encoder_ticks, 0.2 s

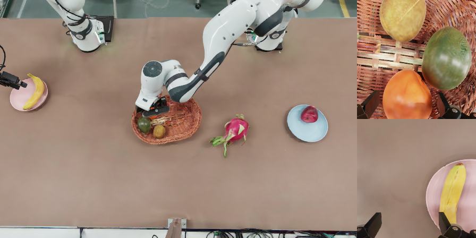R joints -33 6 -11 -133 31 115 -52, 374 -742 147, 8 54 -84, -17 -82 -54, 85. L joints -43 59 -20 -68 20 133 -82, 459 -132 44, 7 -15 -99, 33 -93 16, 85. Camera 868 28 1050, -34 -2 -94, -1 100 -2
1672,2119,1917,530,2405,3357,1451,85,1560,2716,1824,1280,2274,3566,1113,85

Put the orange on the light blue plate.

1769,2028,2000,425,2421,3494,1546,85,1547,2710,1844,1275,2284,3575,1102,85
